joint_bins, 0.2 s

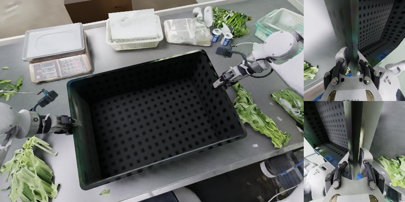R joints -134 40 126 -63 62 -4 84, 484 -344 220, 13 56 -82, 8 -83 -55, 21. L joints -17 -33 11 -81 -45 15 -74, 484 232 218, 13 -56 -82, -8 -83 55, 20. Camera 201 31 798, 45 -14 -88, -30 -95 0

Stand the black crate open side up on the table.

124 128 127 128 128 126 125 0 131 128 129 129 128 126 131 0
